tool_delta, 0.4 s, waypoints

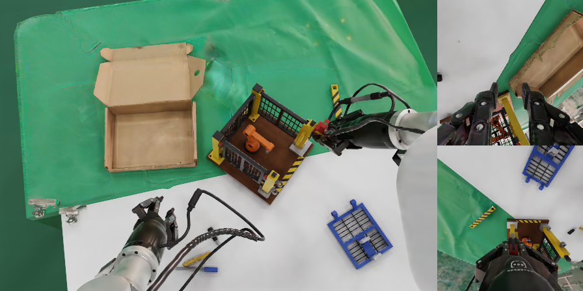R 246 835 321, -39 87 30, -62 0 -79, 23. L -125 864 151, 6 82 57, -64 -40 65, 32. Camera 988, 0 94 33, 100 0 0

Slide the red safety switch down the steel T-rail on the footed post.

R502499504500500500477 L500500500500500500501
